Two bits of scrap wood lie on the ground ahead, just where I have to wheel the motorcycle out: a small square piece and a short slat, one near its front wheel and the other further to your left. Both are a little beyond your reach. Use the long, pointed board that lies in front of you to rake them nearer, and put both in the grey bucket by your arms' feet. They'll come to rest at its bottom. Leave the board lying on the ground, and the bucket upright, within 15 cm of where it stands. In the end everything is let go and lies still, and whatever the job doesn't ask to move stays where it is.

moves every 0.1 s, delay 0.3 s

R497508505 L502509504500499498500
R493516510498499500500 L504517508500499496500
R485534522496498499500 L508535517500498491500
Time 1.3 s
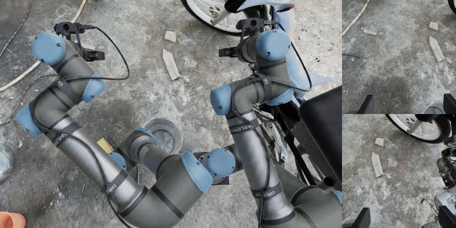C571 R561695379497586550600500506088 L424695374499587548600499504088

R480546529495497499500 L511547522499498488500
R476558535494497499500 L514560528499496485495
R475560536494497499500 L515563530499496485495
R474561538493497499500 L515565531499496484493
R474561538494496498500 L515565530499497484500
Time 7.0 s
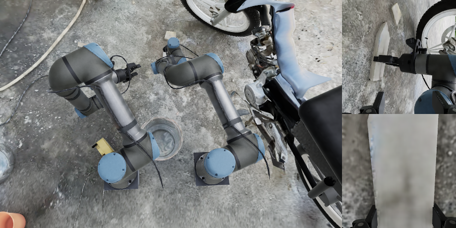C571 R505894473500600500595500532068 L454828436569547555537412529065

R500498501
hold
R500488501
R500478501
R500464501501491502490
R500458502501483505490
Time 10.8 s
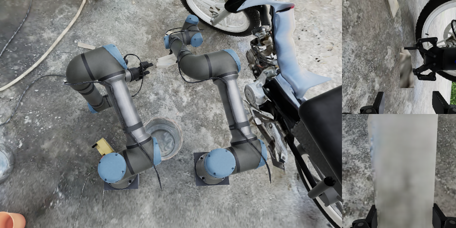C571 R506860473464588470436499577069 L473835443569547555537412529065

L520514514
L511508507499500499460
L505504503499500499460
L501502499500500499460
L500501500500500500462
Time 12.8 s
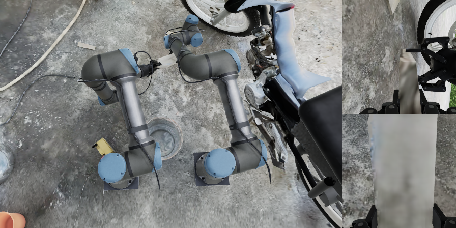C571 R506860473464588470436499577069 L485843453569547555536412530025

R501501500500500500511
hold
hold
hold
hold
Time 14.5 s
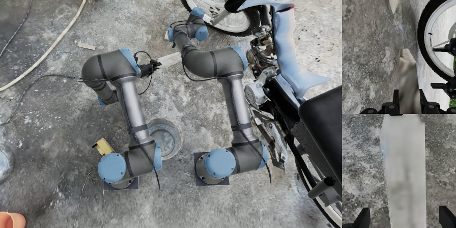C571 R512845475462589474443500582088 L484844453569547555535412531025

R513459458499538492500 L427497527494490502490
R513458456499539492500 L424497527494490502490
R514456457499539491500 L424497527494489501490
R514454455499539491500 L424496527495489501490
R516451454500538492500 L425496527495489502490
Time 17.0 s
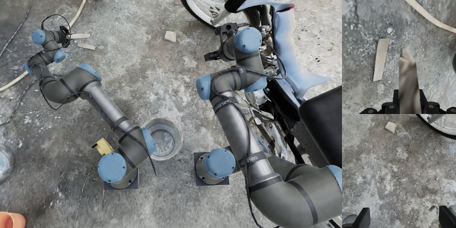C571 R553721392493591542598498522088 L335841505518578561500438579025

R513459481504507502500
R509470486503505501500
R504487493
R502494497
hold
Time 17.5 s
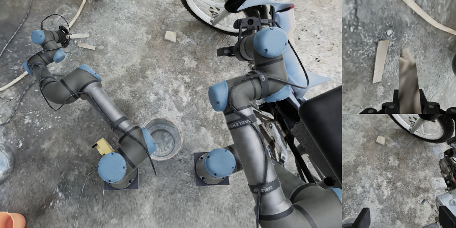C571 R561697381496587549600500508088 L334841505517578561500438579025

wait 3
L499508499498500500490
L499516498497501500490
L499520498497501500490
L501518498
L501509497496500500490
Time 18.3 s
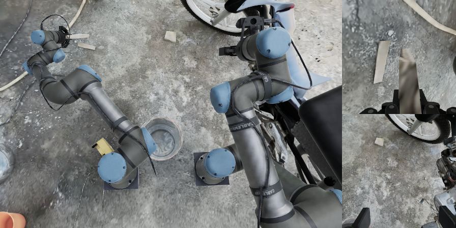C571 R561694380497587550600500506088 L334843505517578560500439580025

L501501496494500501490
L500495494493500501490
L501494492493500500490
L502492489493499500490
L504491487493497500490
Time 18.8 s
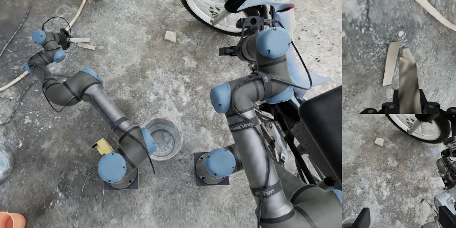C571 R561694380497587550600500506088 L333848503517582554500445583025

L507491482492493500490
L510491479492490499490
L514491473491486499490
L517492469492484499490
L521493464493482499490
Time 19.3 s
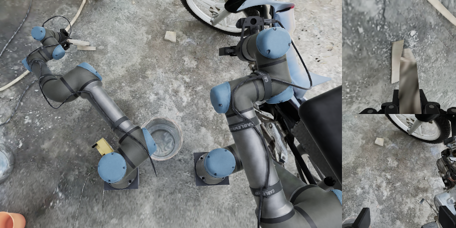C571 R561694380497587550600500506088 L335845497515588546495454589026

L523494463495481499490
L527496462496481499490
L528497463497481499490
L530498463499483500490
L531499463500485500490
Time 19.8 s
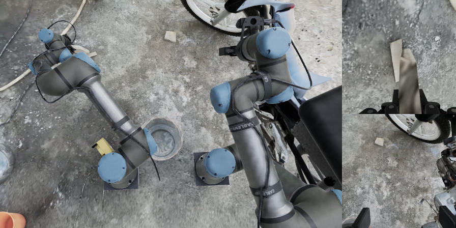C571 R561694380497587550600500506088 L344843481504592539468465588025

L531498463500488500490
L531498463500490499490
L530498462500494500490
L529499462
L523498469
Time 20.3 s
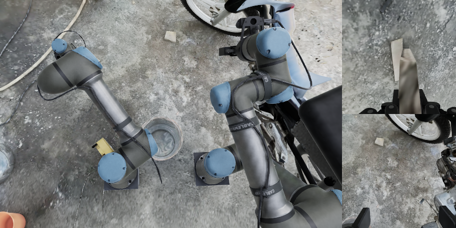C571 R561694380497587550600500506088 L356842466496593538450466580025

L518498476
L509498488
L504498495
hold
hold
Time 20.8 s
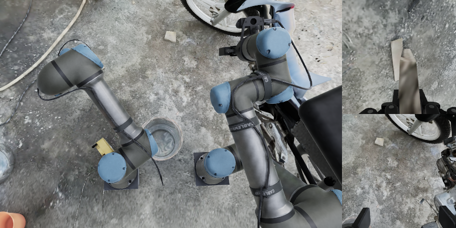C571 R561694380497587550600500506088 L367842452495593538447466578025

L496492507
L492486514
L488474523
L489466525
L506470529501503500490
L523479531502505500490
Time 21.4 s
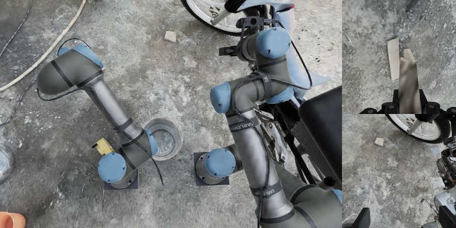C571 R561694380497587550600500506088 L365839454495593537447466578025

L548494535503508501490
L560501536504509501490
L570507537504510501490
L570507537504510501490
L570507537504510501490
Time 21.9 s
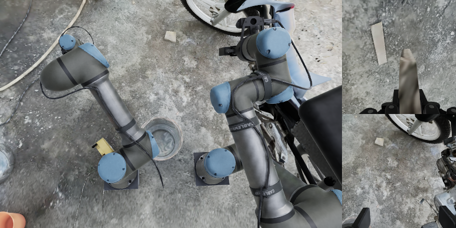C571 R561694380497587550600500506088 L374830468497592540453463580025

L570507537504510501490
L569507536504510501490
L570508537504510501490
L570508536504510501490
L570508537504510501490
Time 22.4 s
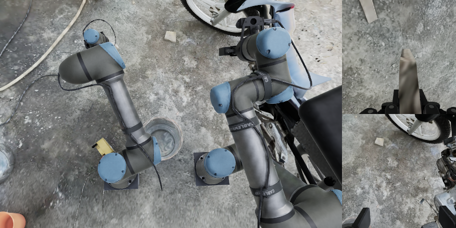C571 R561694380497587550600500506088 L405832484502589546467457584025

L569507536504510501490
L569508536504510500490
L570508536504510500490
L570508536504510501490
L571508536504510501490
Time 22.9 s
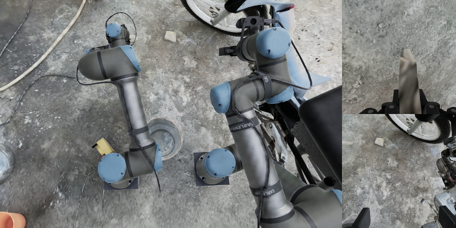C571 R561694380497587550600500506088 L436835501509586551481451585025

L570508535504510501490
L570509535503511501490
L570508535503511501490
L565508533503510501490
L561508530504508501490
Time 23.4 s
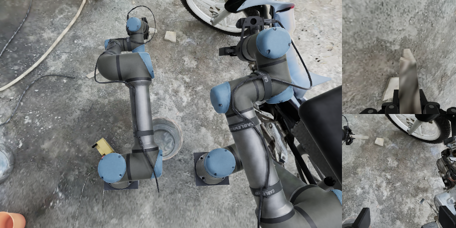C571 R561694380497587550600500506088 L467837518516582554495446584025

L543507521503506501490
L528505514502504500490
L511505504
L506503501
L501503499
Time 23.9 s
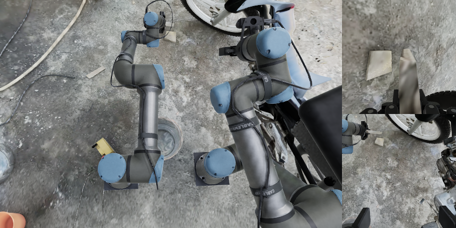C571 R561694380497587550600500506088 L493839531522580556507441581025

hold
hold
L501502499
L501502499
hold
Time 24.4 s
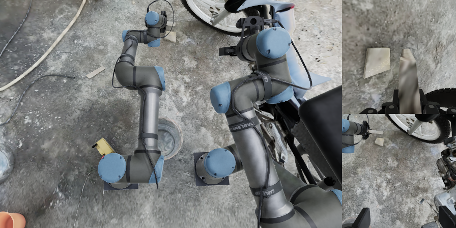C571 R561694380497587550600500506088 L495840532523579556507441580025

hold
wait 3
L501509500
L503518499499501501490
L503522499
L502519498
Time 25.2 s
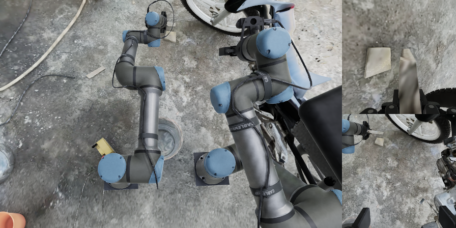C571 R561694380497587550600500506088 L495841532523580556507441580025

L500510497498500500490
L499502496496500500490
L499495494494500500490
L499491493494500501490
L498490488492499501490
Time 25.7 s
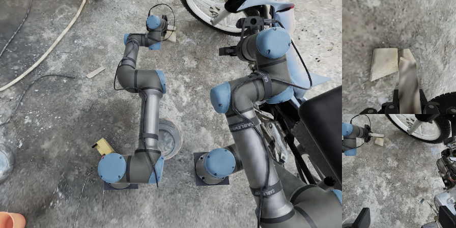C571 R561694380497587550600500506088 L496848531523581554509443582025

L498489485491499501490
L499489478490499501490
L499489475490499501490
L499491468491498501490
L499492466492497501490
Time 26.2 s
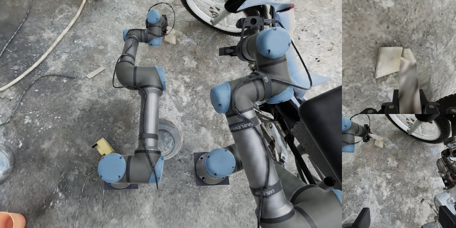C571 R561694380497587550600500506088 L495845526522587544508453588025

L499494460494497501490
L499495458495497500490
L499496454498497500490
L500497452
L500497450500498500490
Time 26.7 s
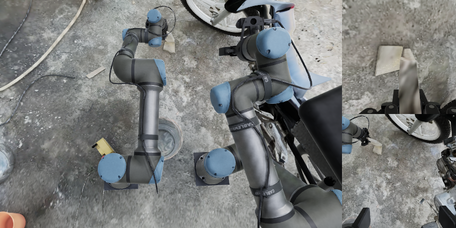C571 R561694380497587550600500506088 L495842511519592534506464593026

L500498450
L499498451
L499498451
L499498450
L499498450
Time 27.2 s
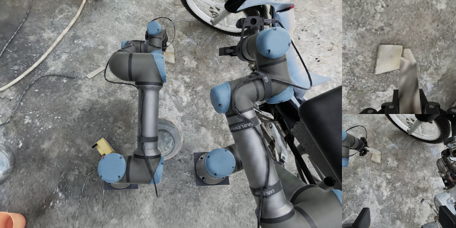C571 R561694380497587550600500506088 L495842487519592533503466594025

L500498459
L500498468
L500498484
L499498493
L500498501
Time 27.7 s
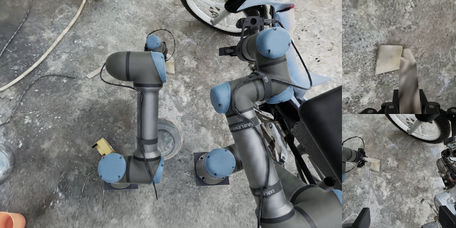C571 R561694380497587550600500506088 L495842467519592533503466594025

L500498501
L500498501
L500498501
hold
hold
hold
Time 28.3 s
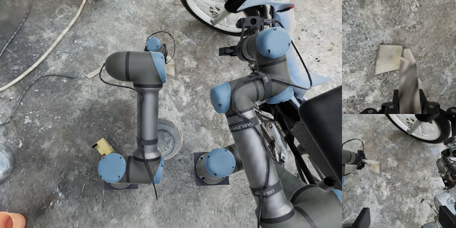C571 R561694380497587550600500506088 L494842465519593533503466594025

hold
L501494508
L501488515
L501477524
L501470526
L494478532505499500490
L486491535511498500490
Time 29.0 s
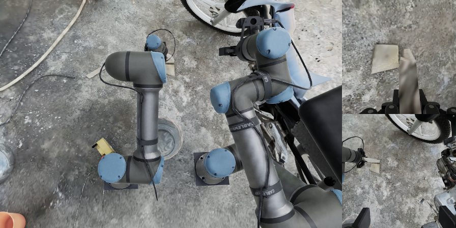C571 R561694380497587550600500506088 L495839469518592533503466594025

L473516541519497500490
L465531543523497500490
L460542545526497500490
L460542545527498500490
L467537537522498500490
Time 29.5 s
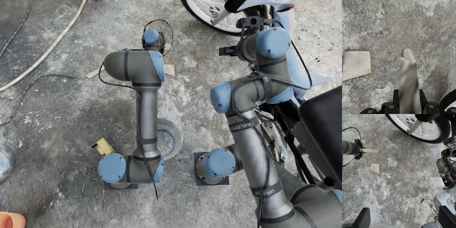C571 R561694380497587550600500506088 L487836487517584552500448585025

L473533528518498501490
L483530515512499500490
L489530508509499500490
L495529500504500500490
L498526497503500500490
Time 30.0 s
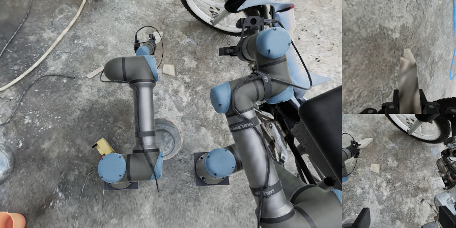C571 R561694380497587550600500506088 L474849502515564576498424564025

L499517497501500500540
L499509497501500500540
L500503499500500500540
L500502498500500500540
L500504498499500500538
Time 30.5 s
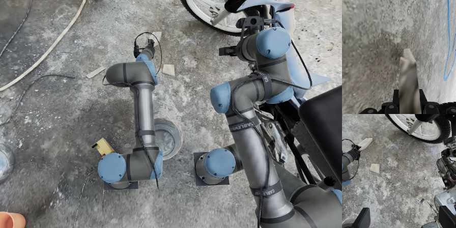C571 R561694380497587550600500506088 L472859503515558580498419559037

L500504498499500500524
L500502499500500500511
hold
hold
hold
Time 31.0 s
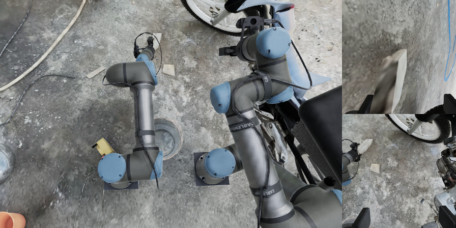C571 R561694380497587550600500506088 L472859503515558580498419559088

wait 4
L501508499
L503516498
L502527492
L502531486
L500535482
